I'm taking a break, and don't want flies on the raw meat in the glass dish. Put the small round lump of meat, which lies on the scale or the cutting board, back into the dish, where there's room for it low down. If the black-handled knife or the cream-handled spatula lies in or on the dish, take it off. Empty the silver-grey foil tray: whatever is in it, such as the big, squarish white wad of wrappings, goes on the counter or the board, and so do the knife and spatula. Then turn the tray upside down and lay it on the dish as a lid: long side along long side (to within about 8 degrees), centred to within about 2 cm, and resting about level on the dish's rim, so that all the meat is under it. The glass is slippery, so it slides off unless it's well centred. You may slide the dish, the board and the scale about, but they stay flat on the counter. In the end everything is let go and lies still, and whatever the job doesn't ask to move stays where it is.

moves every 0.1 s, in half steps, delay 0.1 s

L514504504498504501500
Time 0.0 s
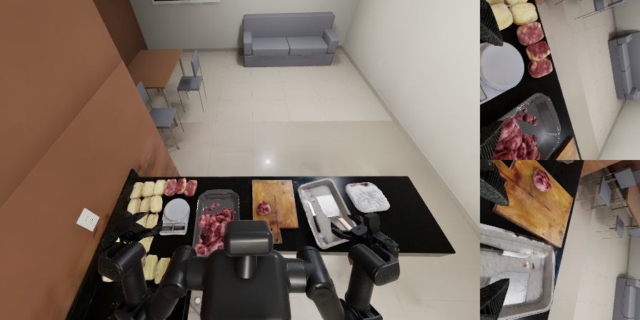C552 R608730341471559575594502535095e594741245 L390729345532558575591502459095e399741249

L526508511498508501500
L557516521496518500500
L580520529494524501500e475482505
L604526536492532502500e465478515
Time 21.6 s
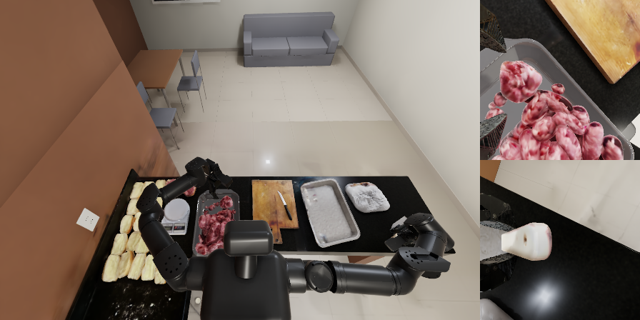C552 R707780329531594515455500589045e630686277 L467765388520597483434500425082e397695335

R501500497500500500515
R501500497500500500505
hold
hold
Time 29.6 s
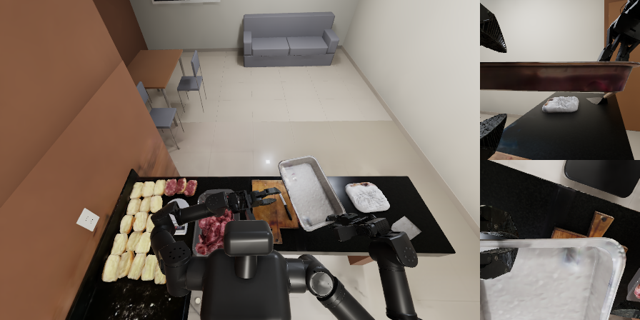C552 R600737336471587539476454585010e613705231 L551729371596516523484599499082e407723329

L554498518502500503500
L557500516
L554502518
L539506513
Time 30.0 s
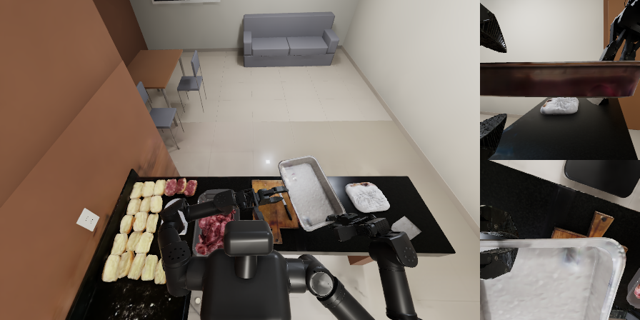C552 R600737336471587539476454585010e613705231 L561730373596517522482598500082e415724333

L526504511e527512503
L511502508500500500460e513510499
L502498503499500498460
L497496504500498500460
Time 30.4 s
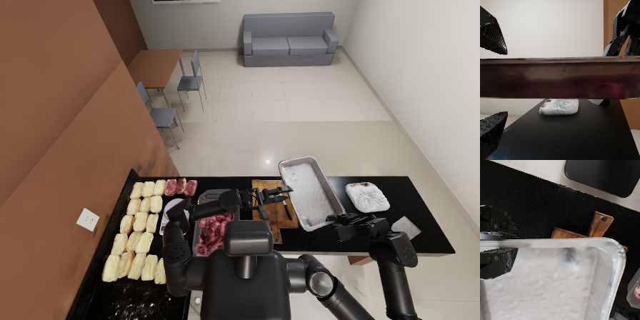C552 R600737336471587539476454586010e613705230 L564730374596517522482598500054e419725334

L499496503500498500460
L497500504500500500460
L497500504500500500460
L499500503500500500460
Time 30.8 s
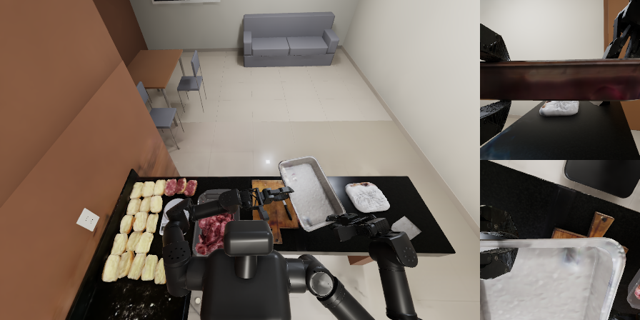C552 R600737336471587539476454586010e613705230 L564730374596517522483598500048e419726334

hold
hold
R500500500500500500540
R502498499500500500540
R505490493499500498536
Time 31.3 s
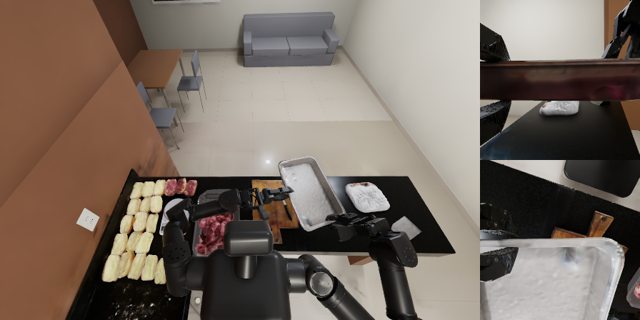C552 R600737336471587539476454585038e613705230 L563730375596517523482598500048e419725334

R508480489499500498518
R515466478500500500506e497480486
R521456468e493474479
R531468444
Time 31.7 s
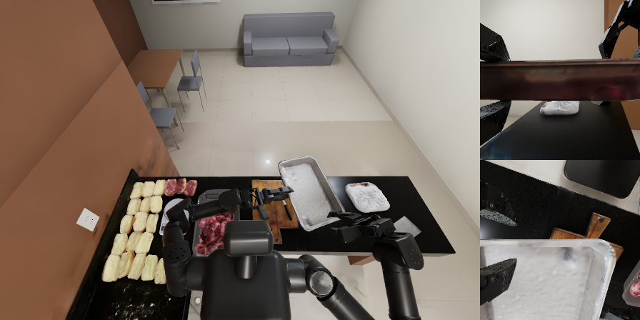C552 R601730332470587539475454585049e611704228 L563730375596517523482598500048e419725334

R531480428
R530508410 L492490502493498499490
R527530400e426482424 L481482503485496497490
R526544390e419472424 L461468512470494496490
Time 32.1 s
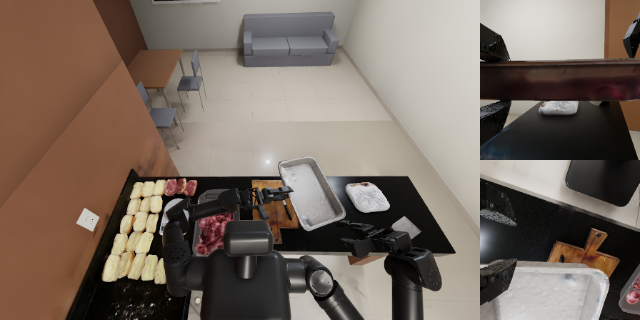C552 R606730317470587540474452584049e602703219 L562728375596518522483598495048e417725333

R528552382496504500500 L448464513458492494490
R522548396497506502500 L432452522448488492490
R518540412e445478462 L421454519438488491490
R513528438e466462471 L417452523438486491490e462512468
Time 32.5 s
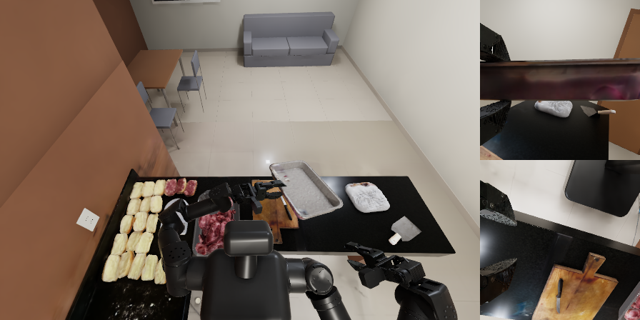C552 R611739295471587540475453584049e590700208 L547719378595522520490587451048e409725329

R511522450 L416460521438486491490e468514467
R504512475 L416464517437488489490
R501506490e499470494 L414470518438488491490
R500504496e502464495 L413474516438486491490
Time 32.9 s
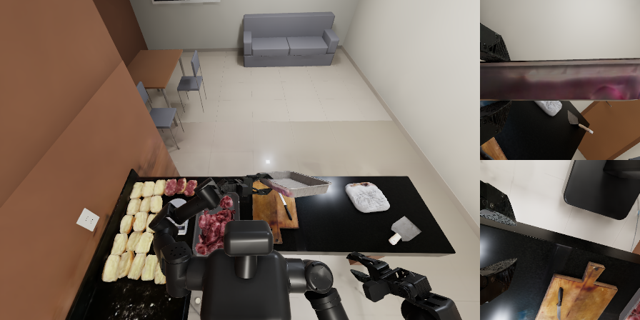C552 R611741292471587540476453585049e587696206 L531713381595525517500555416048e402726324

R501504490 L412478514436486492490
R502504495 L408486512437488494490e483508477
L407488510439488493490e487510480
L406494504437486489490
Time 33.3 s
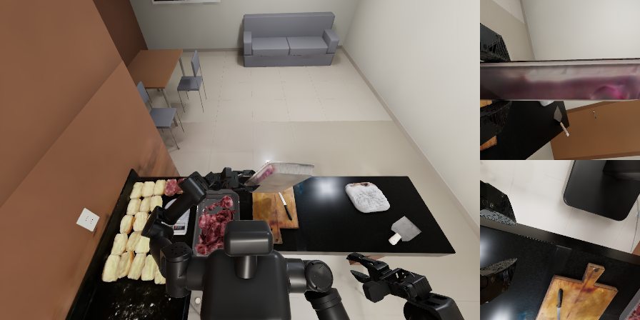C552 R612741291471587539476454585049e587693205 L513710381596527512509511401048e397725320

Re502484499 L403502503435486490490
Re502482499 L397514500436486492490
L397520495436486492490
L393532488434486493490e477506467
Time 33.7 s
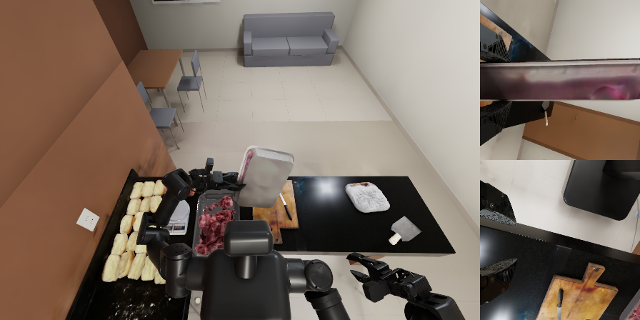C552 R612742291471587539476454586049e587691205 L493713379596526507517464408048e392725314

L391538480434486493490e471500461
L390548474435486490490
L387560469436486492490
L389574461434488493490
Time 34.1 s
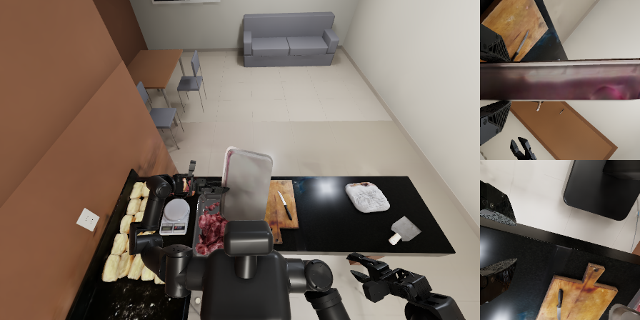C552 R612742291471587539476454586049e587691205 L474720374597523505520430431048e386724306

L390578458437488494490e441458430
L394584453442488494490e441448430
L397594450443490495490
L414592447447492495490
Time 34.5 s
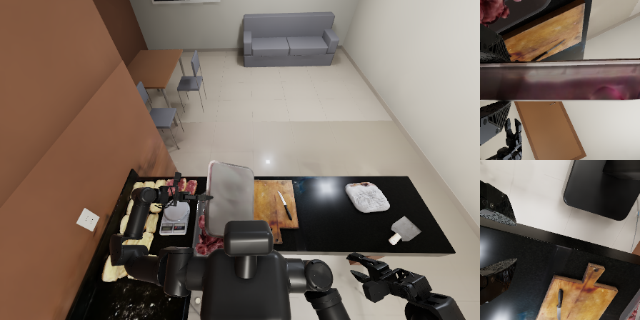C552 R612742291471587539476454586049e587691205 L453735365598519503519408466048e377717295

L422586454454492496490e476466470
L438572461463494495490e479464479
L447568466470496499490
L465548474478496498490
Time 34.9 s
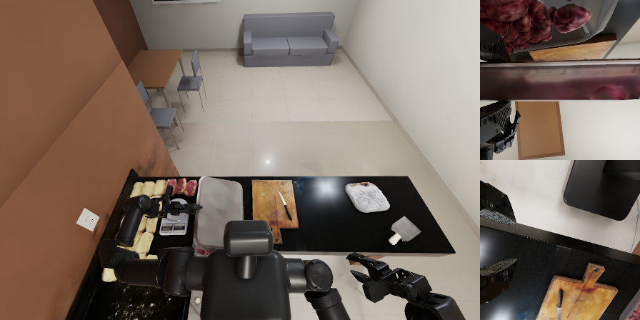C552 R612742291471587539476454586049e587691205 L440749357599517503517402492048e373712290

L476536481484498500490
L486524487490500499490e492478502
L492514490493500499490e491474505
L493508495
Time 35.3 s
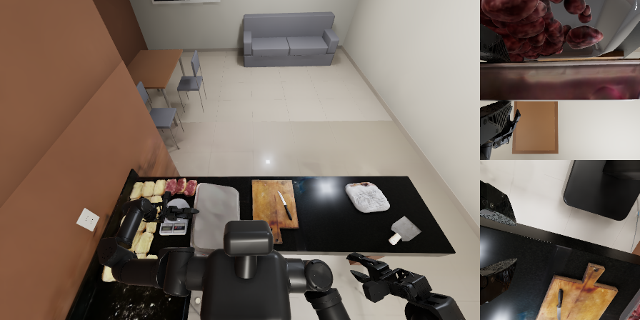C552 R612742291471587539476454586049e587691205 L436754355599517503517401499048e372710290

Re502490499 L498504497
Re502490499 L499500498
hold
hold
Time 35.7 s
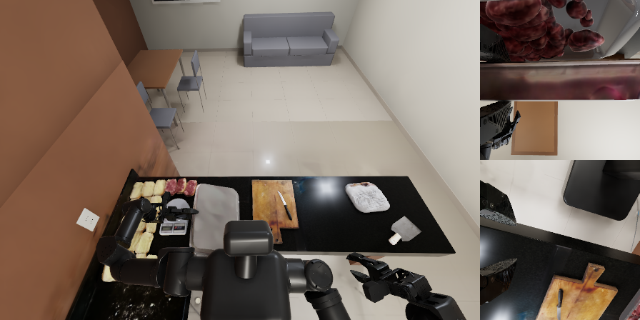C552 R612742291471587539476454586049e587690205 L436755355599517502517401500048e372709291

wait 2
L500508500501500497490
L498516501
L498530501
L497538504501500497490
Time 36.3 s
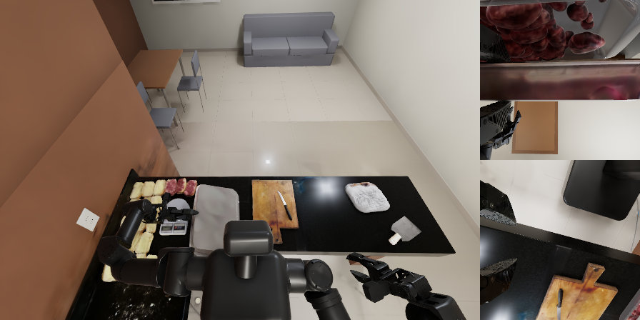C552 R612742291471587539476454586049e587690205 L435758355599516502516401500048e373711291

L501538502
L504534503e507508512
L502524503e503500510
L500518500
